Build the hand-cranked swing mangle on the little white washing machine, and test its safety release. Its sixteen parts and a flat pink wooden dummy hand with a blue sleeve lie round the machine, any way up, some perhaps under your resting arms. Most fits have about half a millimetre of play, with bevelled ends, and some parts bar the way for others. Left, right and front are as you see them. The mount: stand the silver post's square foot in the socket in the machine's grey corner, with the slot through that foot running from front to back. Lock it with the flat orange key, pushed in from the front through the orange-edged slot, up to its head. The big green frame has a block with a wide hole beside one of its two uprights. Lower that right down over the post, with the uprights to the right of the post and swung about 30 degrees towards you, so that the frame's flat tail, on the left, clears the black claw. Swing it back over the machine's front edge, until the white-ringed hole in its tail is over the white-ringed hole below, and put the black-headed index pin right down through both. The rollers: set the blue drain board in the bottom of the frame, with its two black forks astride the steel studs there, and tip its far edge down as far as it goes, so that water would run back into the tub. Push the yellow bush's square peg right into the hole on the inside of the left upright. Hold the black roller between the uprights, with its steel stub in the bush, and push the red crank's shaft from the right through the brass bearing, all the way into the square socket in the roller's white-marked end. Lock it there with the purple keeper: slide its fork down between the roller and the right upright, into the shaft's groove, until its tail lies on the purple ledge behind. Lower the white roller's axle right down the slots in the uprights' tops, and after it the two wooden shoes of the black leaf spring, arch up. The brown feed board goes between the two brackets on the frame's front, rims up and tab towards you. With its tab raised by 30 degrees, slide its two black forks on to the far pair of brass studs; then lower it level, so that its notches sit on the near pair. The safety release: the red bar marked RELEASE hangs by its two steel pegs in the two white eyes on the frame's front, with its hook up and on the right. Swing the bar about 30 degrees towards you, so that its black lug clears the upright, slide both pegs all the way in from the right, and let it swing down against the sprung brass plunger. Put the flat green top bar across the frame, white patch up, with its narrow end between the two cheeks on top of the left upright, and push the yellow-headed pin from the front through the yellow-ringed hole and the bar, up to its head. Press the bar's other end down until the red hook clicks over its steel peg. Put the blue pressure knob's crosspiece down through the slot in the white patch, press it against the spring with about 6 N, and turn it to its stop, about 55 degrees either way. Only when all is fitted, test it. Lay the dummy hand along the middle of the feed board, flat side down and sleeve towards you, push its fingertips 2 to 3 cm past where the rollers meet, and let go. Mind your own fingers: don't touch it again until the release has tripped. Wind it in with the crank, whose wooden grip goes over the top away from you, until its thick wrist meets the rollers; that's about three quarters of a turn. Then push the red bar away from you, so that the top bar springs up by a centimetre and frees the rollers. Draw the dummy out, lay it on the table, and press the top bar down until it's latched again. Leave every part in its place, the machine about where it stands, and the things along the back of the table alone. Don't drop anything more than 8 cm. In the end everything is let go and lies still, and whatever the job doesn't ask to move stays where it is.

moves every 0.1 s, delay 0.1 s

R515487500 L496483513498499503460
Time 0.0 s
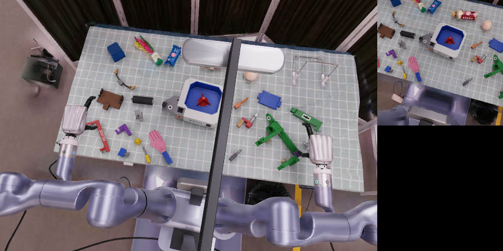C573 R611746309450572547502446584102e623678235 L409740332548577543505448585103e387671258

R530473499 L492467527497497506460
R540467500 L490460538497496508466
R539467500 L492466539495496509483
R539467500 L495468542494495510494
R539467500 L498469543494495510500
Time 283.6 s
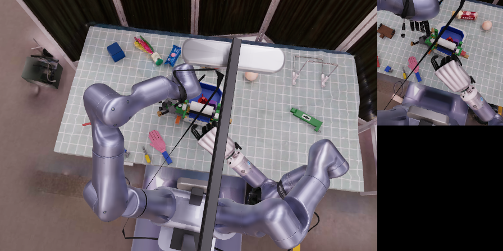C573 R513713310447569549427433515039e605689279 L494725338549578461464558573003e461627297

L527489478495492496500
L520492484496495497500
L517494486497496498500
L516494487497495498500
L516495486497496498500
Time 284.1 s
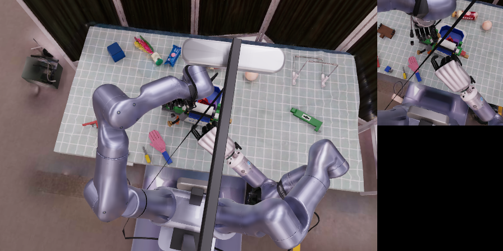C573 R513713310447569549427433515039e605689279 L503722330556574462459564565003e465627296

L512496490498496498500
L510497491498498498500
L509497493498498498500
L508497494
L507498495499499499500
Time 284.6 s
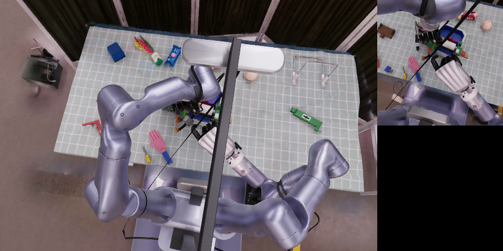C573 R513713310447569549427433515039e605689279 L507720326560571463457568560003e467628295

L507498495499498499500
L508498494
L507498495
L504498497e498502503
L502499499e497502504
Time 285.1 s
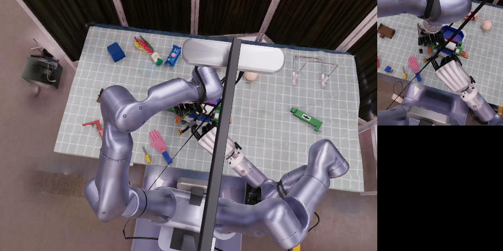C573 R513713310447569549427433515039e605689279 L510719324562570464457568559003e468628295

hold
hold
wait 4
R494507505501501500500
R489512509
R490511508501500501500
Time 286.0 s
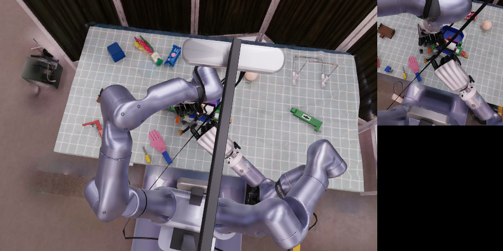C573 R511715311447569550427433515039e603691279 L510719324562570464457569559003e468628296

R491509507
R492508507
R493507506501501501500
R495505504
R497504503
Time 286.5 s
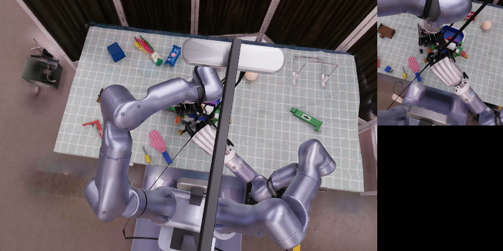C573 R507719315447568551428432514039e599696281 L510719324562570464457569559003e468628296

R497503504
R496504504
R496504504
R496504503
R498502502
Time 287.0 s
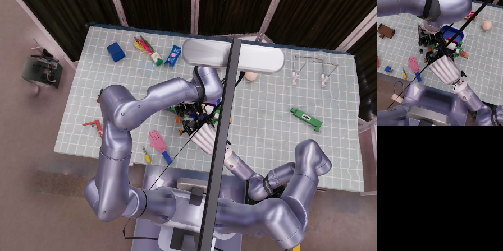C573 R506721316447567551428432515039e598698281 L510719324562570464457569559003e468628296

hold
R499499500500500501463
R499499500500500501463
R500499500500500500490
R500499500500500500490
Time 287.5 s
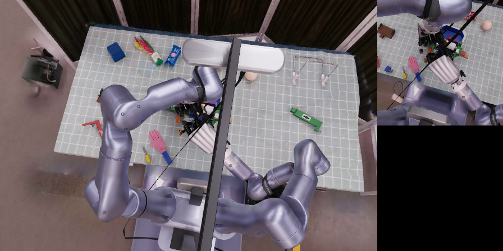C573 R505722317447567551428432515014e597699281 L510719324562570464457569559003e468628296

R500499500500500500490
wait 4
L500500500500499500514
L500500500500499500514
L500500500499500500508
hold
hold
hold
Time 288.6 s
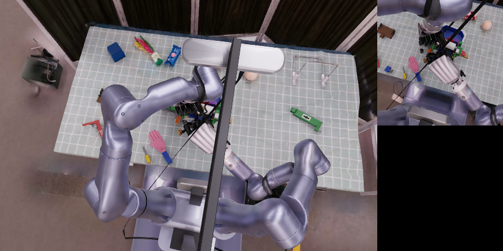C573 R505722316446567551428432515014e597699281 L511719324562569464457569558008e467628296

L495496501
L492492503
L483481510
L477473514
L485482510
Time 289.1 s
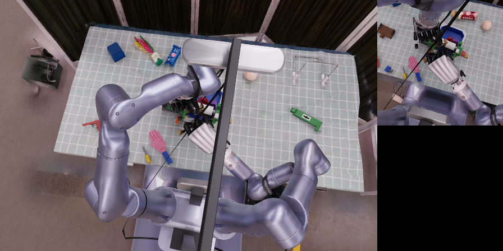C573 R505722316446567551428432515014e597699281 L506714326561569462457569558008e465627296

L496495504
hold
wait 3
L489498510505502494500
L479496521508504488500
L482494521507502490500
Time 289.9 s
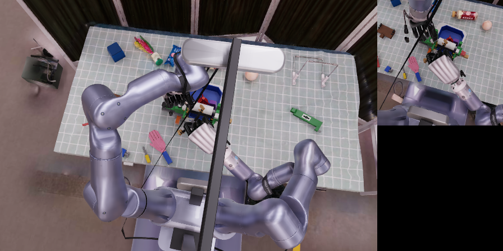C573 R505722316446567551428432515014e597699281 L501712330565567464462569561008e457625294

L483498519507502492500
L479502520508504492500
L471502527510503492500
L482501518507502495500
R502492512498501497490 L480501515507502496500
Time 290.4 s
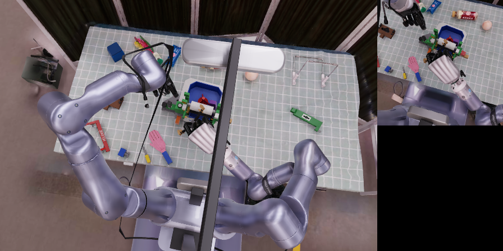C573 R505722317446567551428432515014e597698282 L490712340572562469476565572008e439622290

R503484524496502495490 L475503515509503496500
R503478529496503494490 L466504520510502496500
R501485519497502495490 L477502514507502497500e477504492
R503489520496502494490 L476502512507502497500e478503491
R506491526495503493490 L472504511509504497500
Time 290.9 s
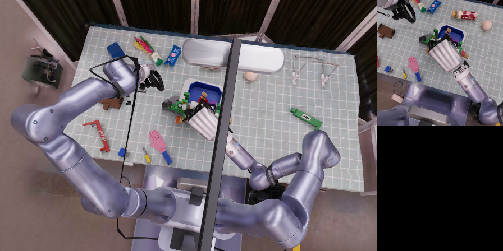C573 R507715327455575548424439522014e598685286 L478714347574561473483556581008e428622285

R508486531495504492490 L464505514510502498500
R505490521496503494490 L475503510507501499500
R506490521497504495490 L475503508508502499500
R509491525496505494490 L470504507510504499500
R511487530496506493490 L461505507510502500500
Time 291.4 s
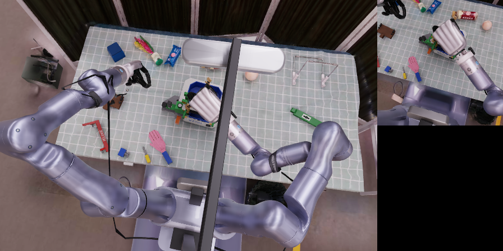C573 R511711340467583545420450533014e598668288 L464716352575563478490543590008e420622279

R507490521497504495490 L474503506507501499500
R508490521497504495490 L474503504507502500500
R511490525496505494490 L470504503510503500500
R513485530497507494490 L464505503511502500500
R508490520497505496490 L474503501507501501500
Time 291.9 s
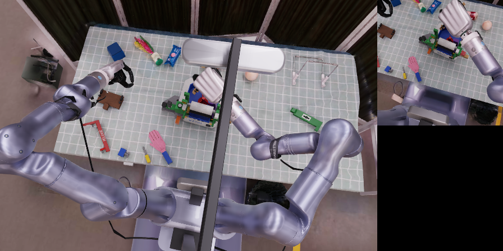C573 R517706353480589541419461545014e594652286 L448719354574566485495528596009e415623274

R509489519497505496490 L474503499507501501500
R512488523496507495490 L469503499510503502500
R515483528497509495490 L461506497511502503500
R509488519498506497490 L475504498508501501500
R510488518498507497490 L476504496508501501500
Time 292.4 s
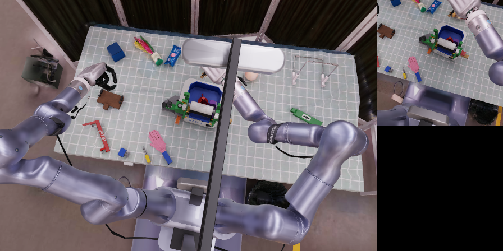C573 R523700365492592538423470557014e589641284 L432721354571570493497513599009e410626272

R514486521497509497490 L470504494511503503500
R515481525497510497490 L463505492511501503500
R509488516498506498490 L478503495507501502500
R508487514498508499490 L479502493508501503500
R513486517497511499490 L472502491512502504500
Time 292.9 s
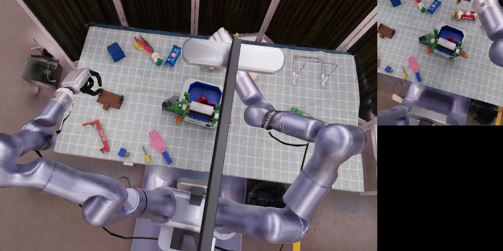C573 R529694375502594534431477569014e582633282 L419723351567574503500496600009e405631271

R512481518497512500490 L467504488512500504500
R511483515497513501490 L470502487513500505500
R510483513497514502490 L470500485514501505500
R507488509498510501490 L476500487511500504500
R503491504498511504490 L478499486512499505500
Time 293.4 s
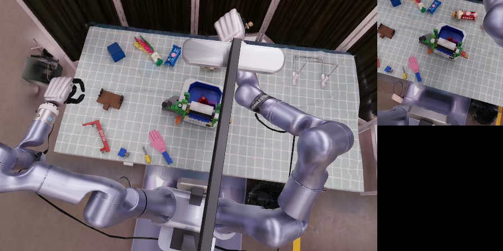C573 R537685383509596528449480584014e570627280 L403724345560578519503474596009e397641269

R505493501497516506490 L475496485516499507500
R501494496497517507490 L474499486517497508500
R497499491497516509490 L480500491518497508500
R493506485496515510490 L490500496511498503500
R491510481496515510490 L497500498
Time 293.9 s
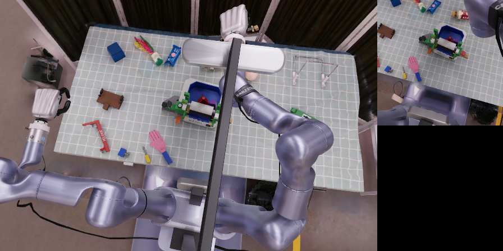C573 R539683381504598521477481595014e559625279 L392723339548577542506450586009e390655264

R486516476496513511490 L500498501
R483519474496512511490
R488515481497508507490
R487516482498506506490
R486519478497507508490
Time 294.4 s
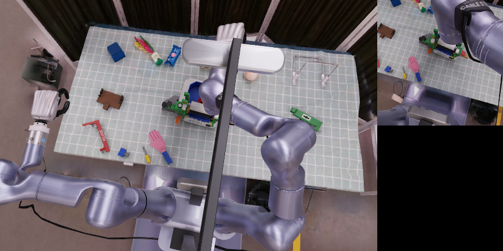C573 R533690371490598516501484599014e552625279 L391723339548576543505448585009e389657263

R483523474496507508490
R483523475497506508490
R483524475496505507490
R483524475496505507490
R489515484498503504490
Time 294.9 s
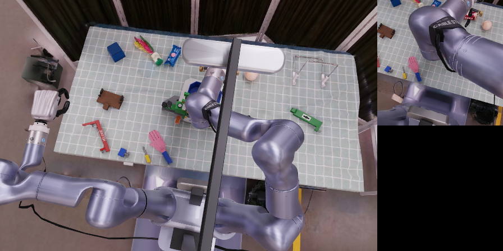C573 R526701359476596513515491598014e547627279 L391723339548576543505448585009e389657263

R490517484498502503490
R487521480497503506490
R485525476496502505490
R490516485498502503490
R492514488498501502490
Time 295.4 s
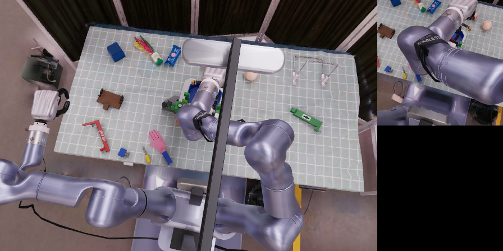C573 R520710350468594510522497598014e543628280 L391723339548576544505448585009e389657263

R493514489498501503490
R493515488
R495512490499501501490
R495510492
R496508494499500501490
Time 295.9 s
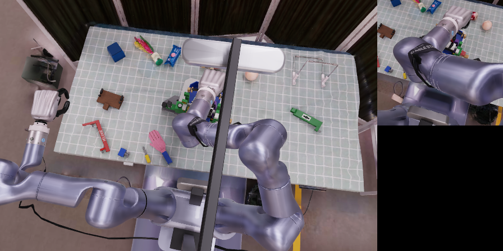C573 R517716345465593510524499597014e540630281 L391723339548576544505448585009e389657263

R497507494
R497506495499501501490
R497507495
R496506495499500501490
R497505496
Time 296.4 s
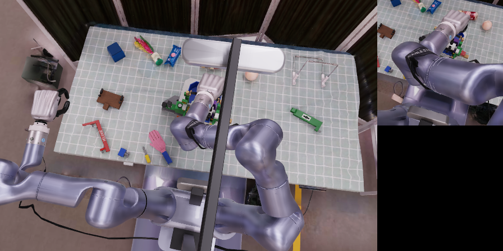C573 R515719343463593509525501597014e539631281 L391723339548576544505448585009e389657263

R498503498
R499502499
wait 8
R500503499
R500506499
R501507500
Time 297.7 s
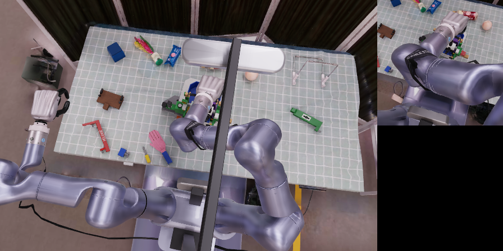C573 R515720342463592508525501597014e538632281 L391723339548576544505448585009e389657263

R501507500
R501507500500501501490
R501507500
R502505501
R501506501
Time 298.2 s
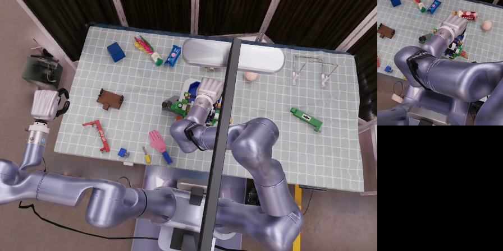C573 R515724342462592508525502597014e538634283 L391723339548576544505448585009e389657263

R501506500
R501507500
R501505501
R501506500
R500506501
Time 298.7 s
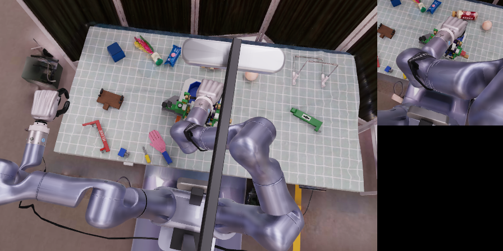C573 R515727342462592508525502597014e537636284 L391723339548576544505448585009e389657263

R501506501
R501506501
R501506501
R501505500
R500506501
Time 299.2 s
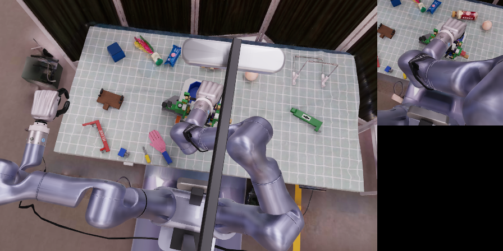C573 R515730342462592508525502597014e536637285 L391723339548576544505448585009e389657263

R500507501
R501506500
R501506500
R501507500
R501507500
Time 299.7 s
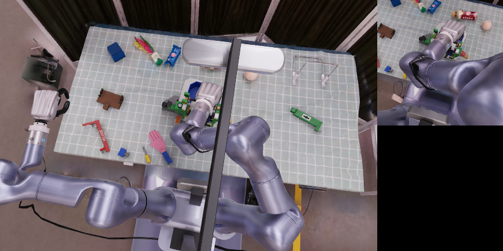C573 R514733342462592508525502597014e535639286 L391723339548576544505448585009e389657263

R501506501
R500506501
R500507501
R500507501
R501507500
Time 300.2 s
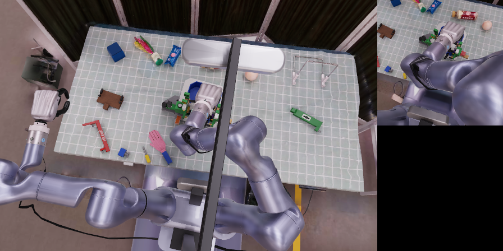C573 R514736342462592508525502597014e534642287 L391723339548576544505448585009e389657263

R501506500
R501507500
R501507501
R501506501
R501503501
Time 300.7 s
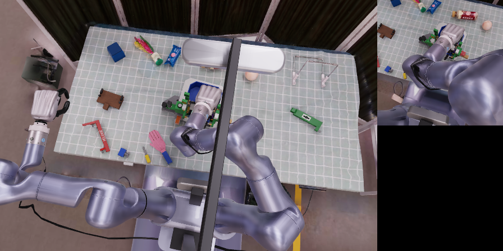C573 R514739342462592508525502597014e533644287 L391723339548576544505448585009e389657263

hold
hold
hold
R500500500500500500517
R500500500500500500517
R500500500500500500512
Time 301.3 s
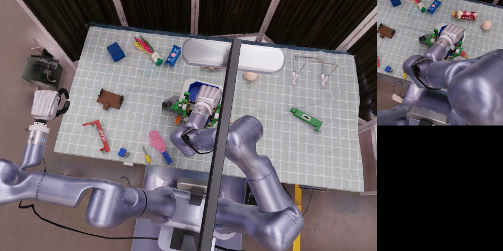C573 R515740342462592508525502597017e533644288 L391723339548576544505448585009e389657263

hold
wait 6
R504490499
R508479498
R500477493496497500500
R490481486490494500500
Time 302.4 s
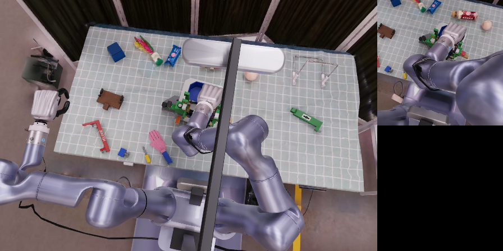C573 R516735341463593507524503597020e535641287 L391723339548576544505448585009e389657263

R480489480487491501500
R476494478486490501500
R475499475485489502500
R475500474485489503500
R476500473485488503500
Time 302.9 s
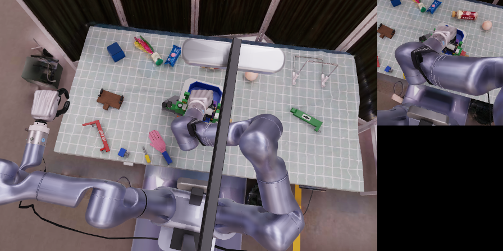C573 R507732329466591477506527596020e542636286 L391723339548576544505448585009e389657263

R475500473486488503500
R484499484492494503500
R484499483492493503500
R482499476489489503500
R483498481492492504500
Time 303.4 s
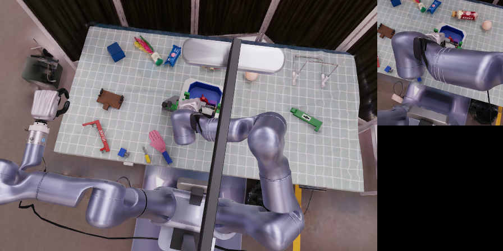C573 R497732316470581450486548587020e545637288 L391723339548576544505448585009e389657263

R484498481492493504500
R480496475490489504500
R483497480492492504500
R483496481493492505500
R480495476492489506500
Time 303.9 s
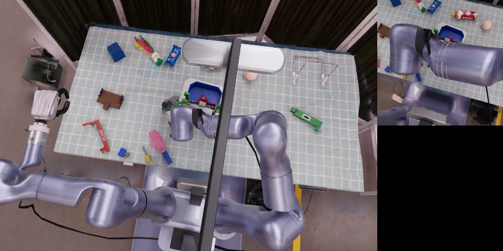C573 R490730307474573436472557577020e547639290 L391723339548576544505448585009e389657263

R482495480493492506500
R483494481493492506500
R479492477492489507500
R481493480494491507500
R482492481495492507500
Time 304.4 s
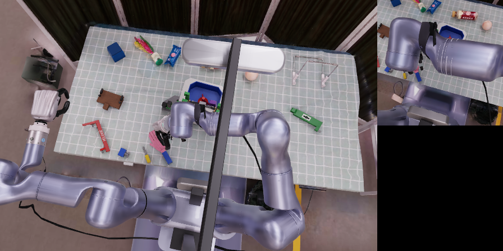C573 R480727296479561424452562562020e548642292 L391723339548576544505448585009e389657263

R480490478494489509500
R481491481494492508500
R482490483495493508500
R478487479495490510500
R481489483496492509500
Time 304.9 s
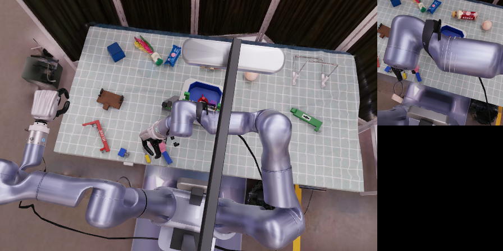C573 R471722287485551416435559548020e549646294 L391723339548576544505448585009e389657263

R481488484496492510500
R478485482496490512500
R482488485497493510500
R482487487498494511500
R478484485498492514500
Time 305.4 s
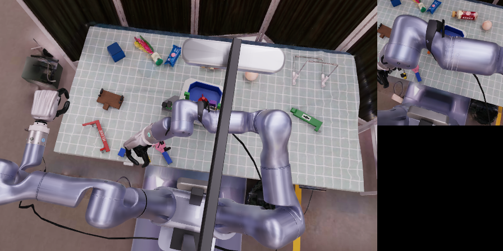C573 R462716279489544411419548534020e550651296 L391723339548576544505448585009e389657263

R482487488498494510500
R483486489499494511500
R478481488500493515500
R484486491500496511500
R485486493501496511500
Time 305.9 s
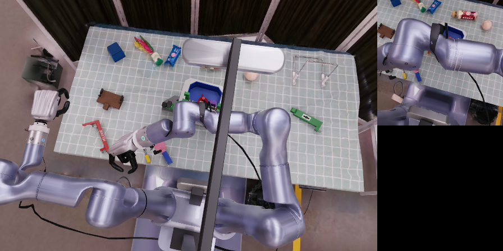C573 R452708273490540409407530523020e551657298 L391723339548576544505448585009e389657263

R480480492502494516500
R476475493502495520500
R477476495502497520500
R479477499503498519500
R481477500504498519500
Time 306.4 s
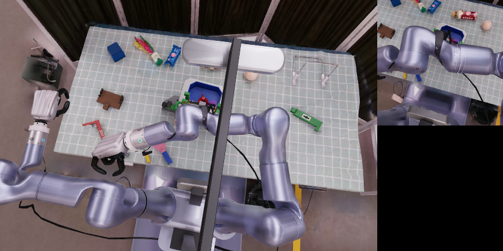C573 R441698270485540410401500517020e553664300 L391723339548576544505448585009e389657263

R483476504505500519500
R485476506506502519500
R488478509507503519500
R490480511508503519500e505523500
R493483512507504516500e503537499 L503514504497500505536
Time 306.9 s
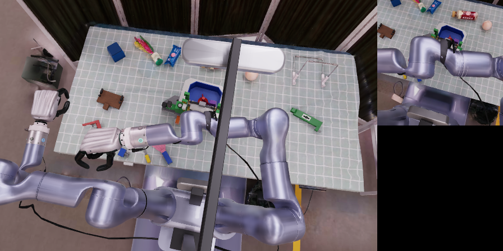C573 R433686273469541415408466517020e555673300 L391723339548576544505448585009e389657264

R495485512506505514500 L507528509495500510536
R496488510505504511500 L509529508495501508520
R498489512504505511500 L508529508496501508506
R500488514505506512500 L506532509495500510500
R500489513504506510500 L508529508495500508500
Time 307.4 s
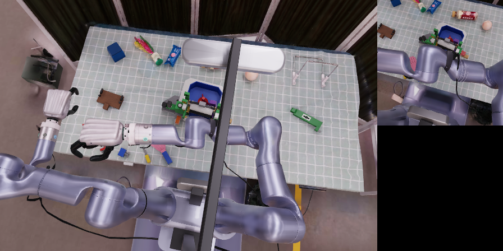C573 R431679281450541423421442520020e555692297 L394738344533587537515457589041e390661268

R502490514504507510500 L508528509495501508500
R504490516505508511500 L508532510495501510500
R504492515504507510500e501523488 L508529509495500509500e501514505
R506491516504507509500e501521487 L508528509495500508500e501514505
R508493519507509509500 L507531509495500509500
